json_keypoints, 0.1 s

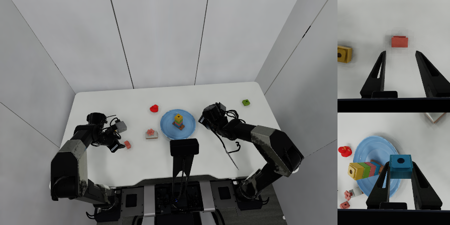R 317 -157 97, 67 16 -72, -34 -80 -50, 31. L 238 262 73, 24 -39 -89, -85 -52 0, 50. Camera -151 44 878, 56 -3 -83, -7 -100 -1
{"right": {"points": [236.3, -176.2, 183.7, 325.9, -136.3, 110.0, 308.3, -177.0, 84.4]}, "left": {"points": [208.7, 309.0, 179.9, 207.9, 243.7, 73.3, 267.5, 280.0, 73.5]}}

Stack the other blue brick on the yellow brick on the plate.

{"right": {"points": [229.3, -176.4, 181.6, 321.0, -135.2, 113.4, 313.6, -167.0, 94.6]}, "left": {"points": [218.5, 293.6, 185.4, 208.6, 237.1, 73.5, 273.1, 274.9, 73.7]}}
